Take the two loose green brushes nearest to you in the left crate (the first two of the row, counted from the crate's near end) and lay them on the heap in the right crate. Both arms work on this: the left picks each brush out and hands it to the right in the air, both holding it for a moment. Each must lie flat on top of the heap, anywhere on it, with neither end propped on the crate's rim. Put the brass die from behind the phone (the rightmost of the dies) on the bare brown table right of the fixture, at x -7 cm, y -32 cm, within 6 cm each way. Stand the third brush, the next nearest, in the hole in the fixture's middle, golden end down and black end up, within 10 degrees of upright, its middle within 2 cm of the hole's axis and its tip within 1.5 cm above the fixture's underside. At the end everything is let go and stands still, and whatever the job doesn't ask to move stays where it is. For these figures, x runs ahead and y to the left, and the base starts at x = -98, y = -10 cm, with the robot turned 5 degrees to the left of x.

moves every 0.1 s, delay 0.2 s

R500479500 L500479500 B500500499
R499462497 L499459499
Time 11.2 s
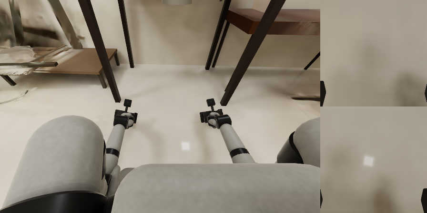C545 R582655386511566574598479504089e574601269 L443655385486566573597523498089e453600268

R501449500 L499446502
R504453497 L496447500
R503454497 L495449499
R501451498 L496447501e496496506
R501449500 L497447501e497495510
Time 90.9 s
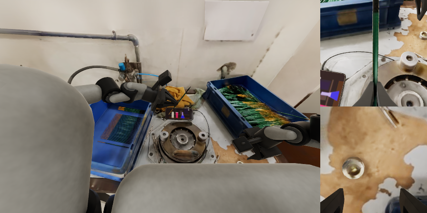C546 R581617301485599501478496598049e614508238 L518587338591542501501500400003e416538274

R491478511499503507500
R491479510499503507477
R487474512498504509477e498500495
R483467517499504510487
R487476514500501506500
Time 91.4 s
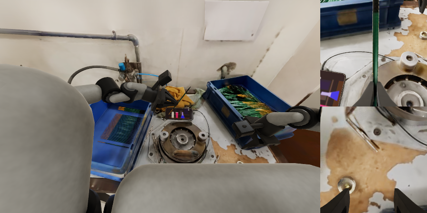C546 R574605306468595499486496599025e613506237 L518587338591542501501500400003e416538274

R485477513500501506500
R481474513499502508500
R479469519500502508500
R486479512499502505500
R487480511499502505500
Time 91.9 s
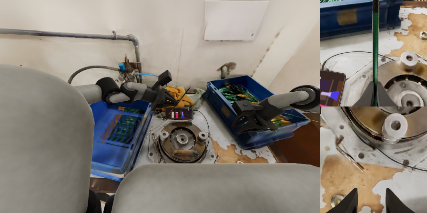C546 R566592313456590499491496599025e613506237 L518587338591542501501500400003e416538274

R484476514499502506500
R479470519500502507500
R485480511499501505500
R486480511499501505500
R484475514499503506500
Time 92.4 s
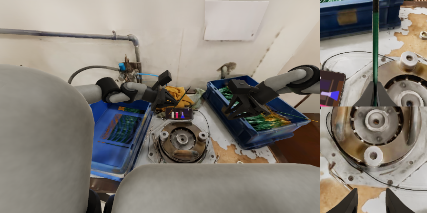C546 R558582319447585499494497600025e614506241 L518587338591542501501500400003e416538274

R479469518500502507500
R485479511499501505500
R486480511499501505500
R483475514499502506500
R479469518500502507500
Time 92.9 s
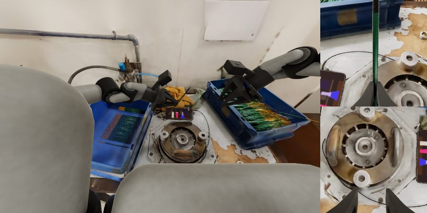C546 R551573325439579499499500600025e614506246 L518587338591542501501500400003e416538274

R484479511499501505500
R484482511499501505500
R479478514499502507500
R476474516500502507500e495496516
R483481512500502505500e495496511
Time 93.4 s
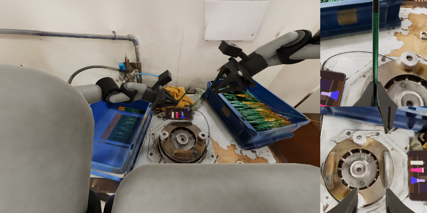C546 R542562332431572500502502600025e613506252 L518587338591542501501500400003e416538274

R484492508500501503500
R483501505500501503500
R483504503499501504500
R486504502499501503500
R488503502
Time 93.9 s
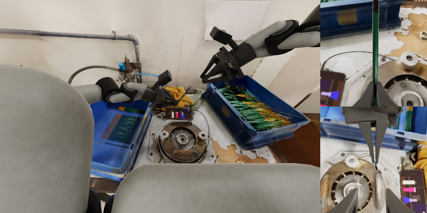C546 R533558337426567502504502600025e612507258 L518587338591542501501500400003e416538274

R491503501499501502500
R492502501
R492503501499501502500
R491503501
R493503500499500502500
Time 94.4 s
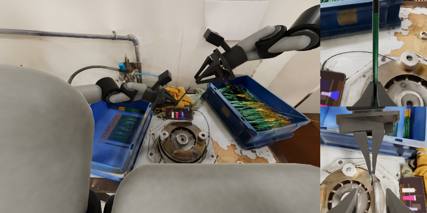C546 R529559338425566503506502600025e612508261 L518587338591542501501500400003e416538274

R495502499
R498501499
hold
hold
hold
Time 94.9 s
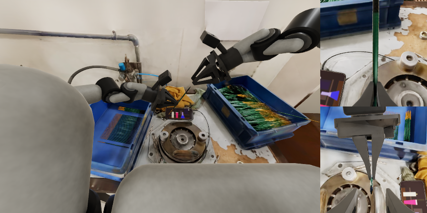C546 R528560338424565502506503600025e612509263 L518587338591542501501500400003e416538274

R498499499
R493511500
R489522500
R491520499
R493515500
R494512501
R493513500
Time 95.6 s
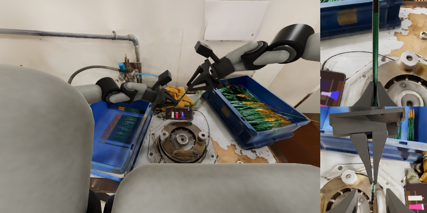C546 R524567338423564502506504600025e612512266 L518587338591542501501500400003e416538274

R495513500
R497506500
R498505500
R498505501
R497507500
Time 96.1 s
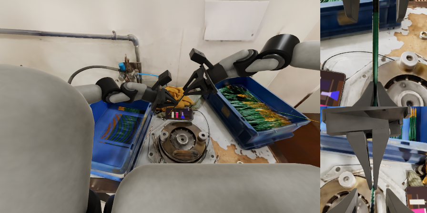C546 R522572338423564502506504600025e611514269 L518587338591542501501500400003e416538274

R497507500
R497507501
R498506501
R500503501500501500476
R501501501500501500476
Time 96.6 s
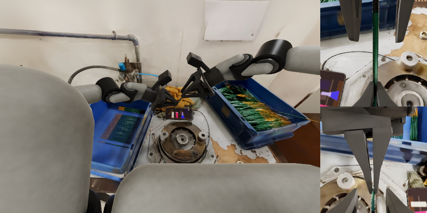C546 R520575338423564502506504600018e611515270 L518587338591542501501500400003e416538274

R501500501501500500488
hold
hold
hold
hold
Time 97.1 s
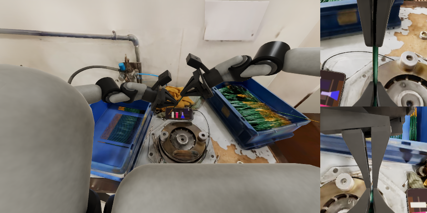C546 R520576338423564502506503600003e611516271 L518587338591542501501500400003e416538274

hold
hold
hold
L501499500500500500514
L501499500500500500513
L500499500500500500511
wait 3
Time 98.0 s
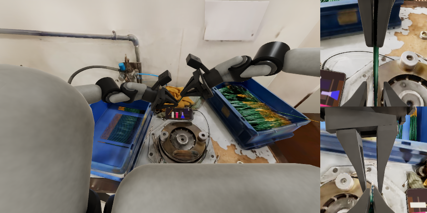C546 R520576338423564502506503600003e611515270 L518587338591542501501500400015e416537274

hold
R507498492500500494498 L487493499
R514497484500500489498 L473487499
R513494487501500490498 L475488500
R507494487501500490498 L477487498
R505499481500500486498 L474484495
R501497484501499490498 L476487498
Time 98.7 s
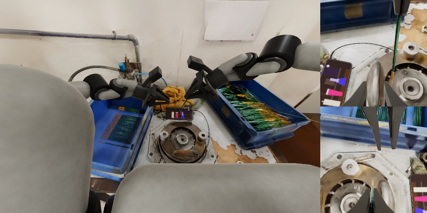C546 R525576333433574502507503600003e611511266 L509583338591542502502500400015e414531269

R501496488502499489498 L476487499
R503500484501500487498 L474486497
R500498486502499490498 L475488499
R498505488502499492498 L487494500
R501514490501500491498 L498498498
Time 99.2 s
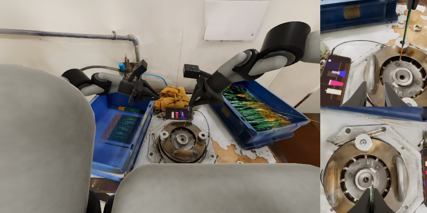C546 R526577323450587502507501600003e609507265 L496577338590543502503500400015e412525263

R500514489501499492498e492493505 L500499498
R497505494501498496498e492490501 L501499498
R498502501 L501499498
R499504505 L501499498
R499507500
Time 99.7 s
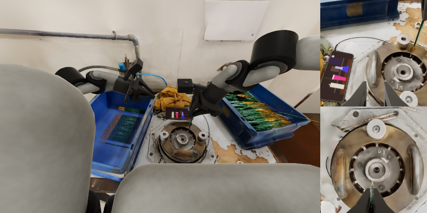C546 R526583320458591502506500600003e607505266 L495577338590543502502500400015e412523262

R499508500
R499507501
R499507501e496497502
R500507501e496496502
R500502503
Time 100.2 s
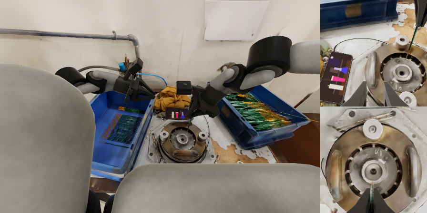C546 R526588319458591501506501600003e607506267 L495576338591543502502500400015e412523262

R498498503
R498497503
R499497503
R499497502
R499498501
R499498501
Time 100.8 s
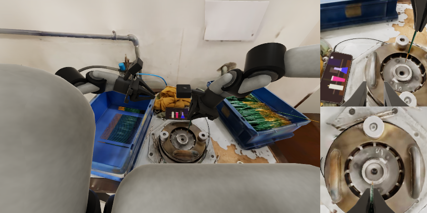C546 R526589320458591502506500600003e606506268 L495576338591542502502500400015e412523262

hold
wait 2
R497503500
R495507501
R496506500
R497506499
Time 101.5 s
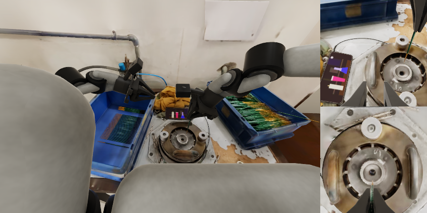C546 R525589321458591503505499600003e605506269 L495576338591542502502500400015e412523262

R497506500
R496507499
R498508499
R500509499
R501510499e497499503
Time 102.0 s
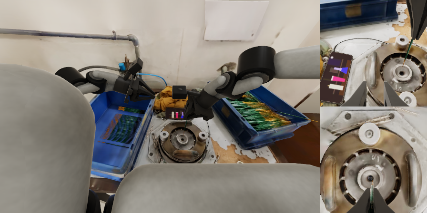C546 R523591321457590503505499600003e604507272 L495576338591542502502500400015e412523262

R501508498e497497502
hold
R500498501
hold
hold
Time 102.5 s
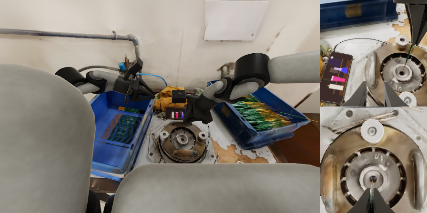C546 R523594320458591502506500600003e604507273 L495576338591542502502500400015e412523262

R500500500
R500501500
R500502500
R500502500
R500503500
R500503500
R500504499
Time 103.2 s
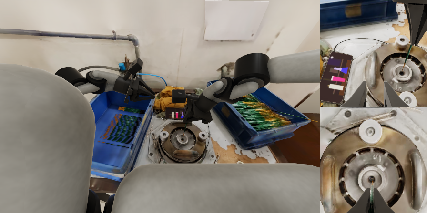C546 R523594321458591503506499600003e604507273 L495576338591542502502500400015e412523262

R500505499
R500505498
R501505499
R501505498
R501505499
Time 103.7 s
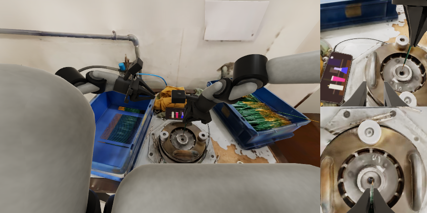C546 R523595321458591503506500600003e603508274 L495576338591542502502500400015e412523262

R500507499
R500509499
R501509498e497500503
R501509499e497500503
R501507500
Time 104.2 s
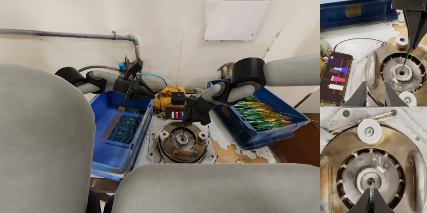C546 R523599320458591502506500600003e603509275 L495576338591542502502500400015e412523262

R499505500
R500507499
R501509499
R501509498
R501509498
